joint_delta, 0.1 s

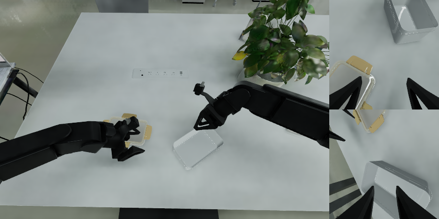R joints -38 42 68 -102 -83 2 64, 420 -90 130, -21 55 -81, 68 -51 -53, 34. L joints 21 -52 -65 108 44 -18 -30, 373 118 87, 13 -67 -73, -94 -32 13, 70. Torso joints 40. Base. Camera 221 27 593, 49 0 -87, 1 -100 0

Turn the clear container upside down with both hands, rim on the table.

R525530468514484517503499 L473530499523496535490500 B500500501
